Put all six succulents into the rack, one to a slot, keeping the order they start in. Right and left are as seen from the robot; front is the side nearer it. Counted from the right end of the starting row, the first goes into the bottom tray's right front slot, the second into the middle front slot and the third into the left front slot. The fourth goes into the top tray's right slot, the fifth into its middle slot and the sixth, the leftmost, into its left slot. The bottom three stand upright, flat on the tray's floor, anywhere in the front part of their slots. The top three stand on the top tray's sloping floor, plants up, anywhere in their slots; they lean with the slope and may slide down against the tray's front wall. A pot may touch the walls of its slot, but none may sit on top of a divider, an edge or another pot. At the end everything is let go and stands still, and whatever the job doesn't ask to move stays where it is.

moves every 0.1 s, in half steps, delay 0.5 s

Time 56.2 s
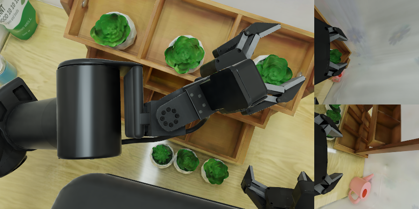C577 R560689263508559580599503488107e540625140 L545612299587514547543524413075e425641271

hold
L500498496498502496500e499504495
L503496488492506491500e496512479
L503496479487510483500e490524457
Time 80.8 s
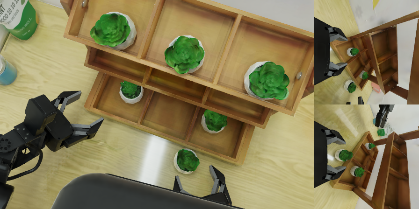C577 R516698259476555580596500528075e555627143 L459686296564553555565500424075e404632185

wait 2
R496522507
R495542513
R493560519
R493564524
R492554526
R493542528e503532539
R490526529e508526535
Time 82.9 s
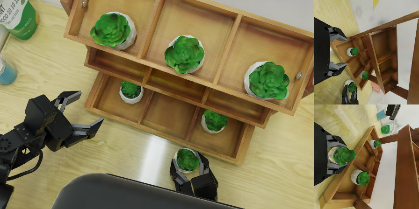C577 R513715269476554581596500529055e553639155 L459686296564553555565500424075e404632185

R502424504e522480482
R499436502
R496464500
R498486499
hold
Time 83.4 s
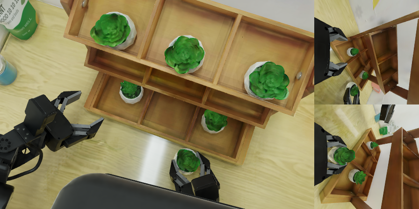C577 R513706268476555580596500529055e554636152 L459686296564553555565500424075e404632185

hold
R501496503
R501496503
hold
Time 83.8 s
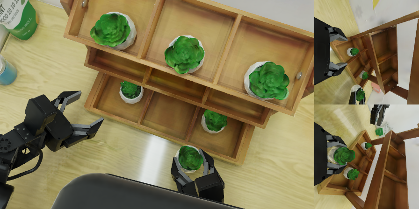C577 R513696268476554581596500529055e556634149 L459686296564553555565500424075e404632185

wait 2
R491498523
R482500543
R473498563502502501490
R472498569
R474496566500502500490
R474496566
R469498570502502501490e494538570
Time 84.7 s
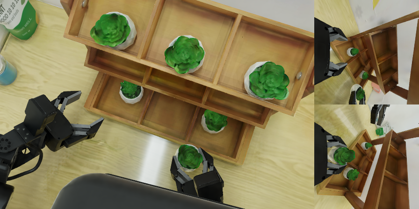C577 R512696270476555580596500529055e555635151 L459686296564553555565500424075e404632185

R472498569e501534574
R473502570502500501490
R472508572500502500490
R478506550e501518558
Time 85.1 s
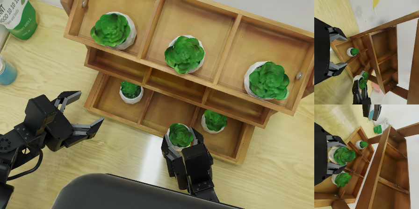C577 R508696281477555581596500528054e550642159 L459686296564553555565500424075e404632185

R489522535e520512549
R496546530
R500562523
R500562516
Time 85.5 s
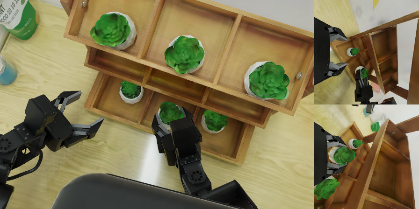C577 R502697296478555581597500526054e548649174 L459686296564553555565500424075e404632185

R501556510e519504534
R502546508e526504536
R503524506501500498522
R501508503500500500522
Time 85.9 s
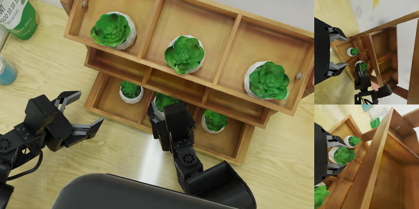C577 R500704303479554581597500525054e549652183 L459686296564553555565500424075e404632185

R497502501500500500517
R497502501500500500505
hold
hold
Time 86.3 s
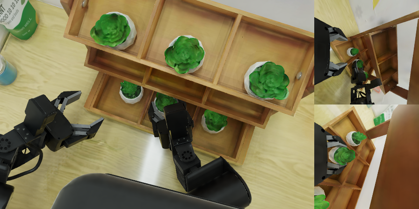C577 R501713305479554581597500525056e551653189 L459686296564553555565500424075e404632185

hold
R501488491
R504474481
R508458474
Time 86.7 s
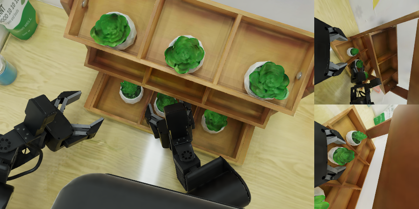C577 R501714305479554582597500525075e551653189 L459686296564553555565500424075e404632185

R510454471e541490477
R509456477e539492485
R505464484
R501480491
R501496494
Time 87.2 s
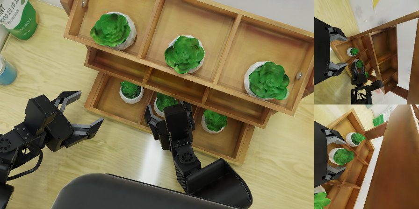C577 R500710303479554581597500525075e552652187 L459686296564553555565500424075e404632185

hold
hold
R501494494e496498491
R506482482501500505500e486494464
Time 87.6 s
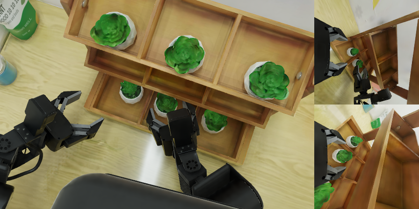C577 R502702300479554582597500525075e557651184 L459686296564553555565500424075e404632185

R516468468504500509500e470486432
R537460452504504509500e458474404
R559462434500506504500e452460391
R574470423497506498500e451448389
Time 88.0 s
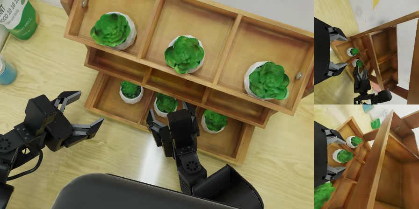C577 R502702299479554582597500525075e558651183 L459686296564553555565500424075e404632185

R579480419494506494500e456442401
R571490428492504493500e465446420
R549494452494502494500e478462450
R522498478e491482479
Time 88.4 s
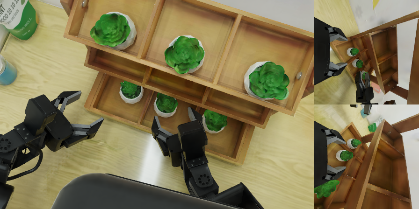C577 R506694292476550583596503526075e552647169 L459686296564553555565500424075e404632185

R507500495
R503500499
hold
hold
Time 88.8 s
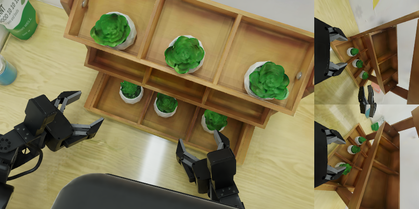C577 R519690278479554582597501525075e544638152 L459686296564553555565500424075e404632185

hold
hold
hold
hold
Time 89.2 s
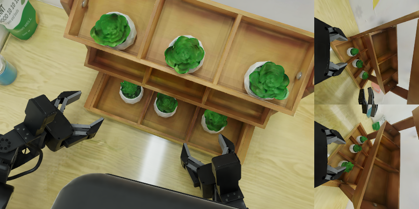C577 R521690277480554581597500524075e543636150 L459686296564553555565500424075e404632185

hold
hold
hold
hold
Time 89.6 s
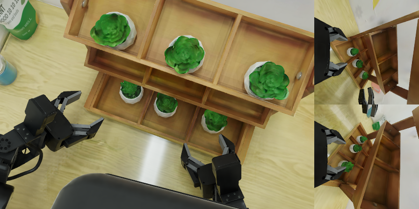C577 R521690277480554581597500524075e543636150 L459686296564553555565500424075e404632185

hold
hold
hold
hold
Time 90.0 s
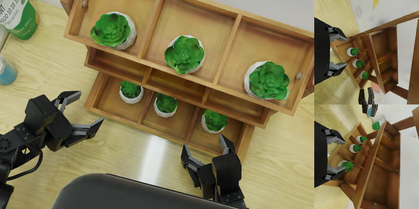C577 R521690277480554581597500524075e543636150 L459686296564553555565500424075e404632185

done
